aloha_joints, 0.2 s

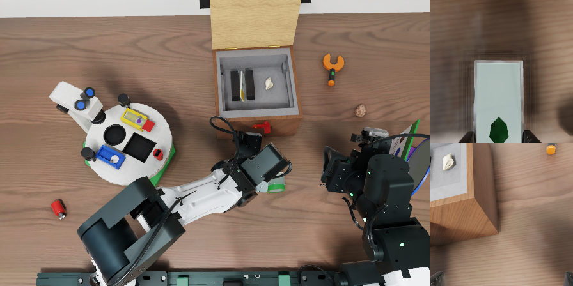R joints 7 39 32 -29 -1 17, 258 -218 198, 80 10 -59, -6 -97 -24, 58. L joints -55 108 58 -17 -17 -43, 275 -40 40, 46 -13 -88, -14 -99 7, 25. Camera 19 23 914, 35 2 -94, 0 -100 -2
[-0.955, 1.889, 1.009, -0.299, -0.297, -0.747, 0.27, 0.127, 0.675, 0.557, -0.507, -0.010, 0.290, 0.64]

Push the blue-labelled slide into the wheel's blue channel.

[-0.882, 1.703, 0.856, -0.108, -0.163, -0.903, 0.00, 0.026, 0.766, 0.596, -0.548, -0.359, 0.428, 0.64]
